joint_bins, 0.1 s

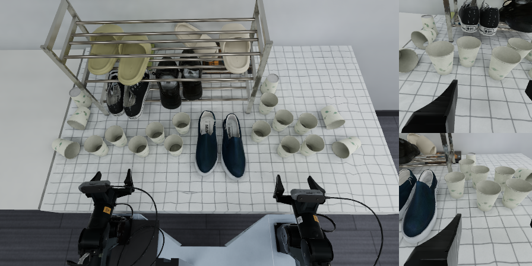R joints 0 2 -1 -2 26 4, 171 -300 129, 93 1 -38, 0 -100 -1, 100. L joints 0 0 2 6 26 -11, 167 314 113, 91 8 -41, 10 -99 3, 100. Camera 1 -4 869, 41 3 -91, 4 -100 -2

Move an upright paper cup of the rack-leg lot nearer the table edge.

127 135 127 129 126 127 255 128 128 128 128 128 128 255
